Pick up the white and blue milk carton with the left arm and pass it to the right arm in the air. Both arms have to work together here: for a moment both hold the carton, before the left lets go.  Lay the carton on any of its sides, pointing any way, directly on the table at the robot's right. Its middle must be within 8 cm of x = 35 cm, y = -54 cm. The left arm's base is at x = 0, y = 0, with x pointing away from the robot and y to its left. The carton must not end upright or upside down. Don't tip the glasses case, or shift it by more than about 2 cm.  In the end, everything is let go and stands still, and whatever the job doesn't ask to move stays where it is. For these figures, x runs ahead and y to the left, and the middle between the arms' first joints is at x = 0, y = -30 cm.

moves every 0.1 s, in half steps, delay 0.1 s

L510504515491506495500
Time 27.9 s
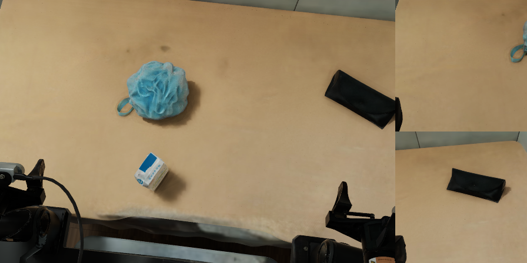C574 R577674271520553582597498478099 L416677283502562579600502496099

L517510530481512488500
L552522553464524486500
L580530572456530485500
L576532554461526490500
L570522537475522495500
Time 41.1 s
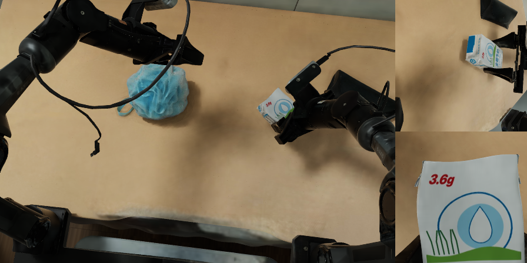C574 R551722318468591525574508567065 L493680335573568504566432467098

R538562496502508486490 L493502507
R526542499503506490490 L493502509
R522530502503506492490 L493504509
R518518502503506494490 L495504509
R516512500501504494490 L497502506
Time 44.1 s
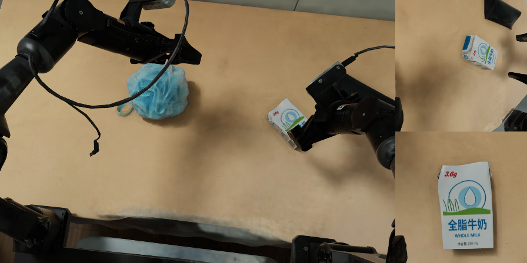C574 R560711314477593527578501562098 L492680336572569505567433467098

hold
hold
hold
hold
hold
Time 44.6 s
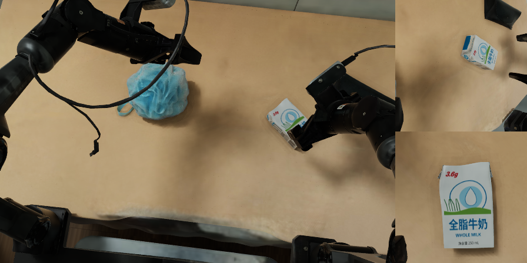C574 R560710314476593527578502562098 L492680336572569505567433467098

hold
hold
hold
hold
hold
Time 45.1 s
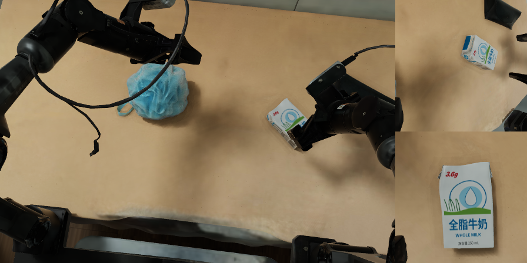C574 R560710314476593527578502562098 L492680336572569505567433467098

hold
hold
hold
hold
hold
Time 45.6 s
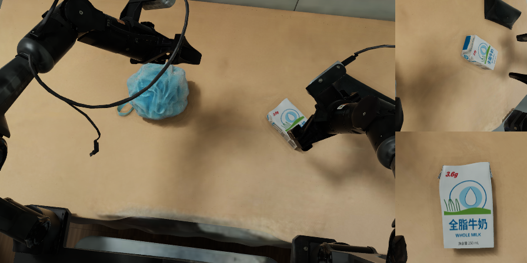C574 R560710314476593527578502562098 L492680336572569505567433467098

done
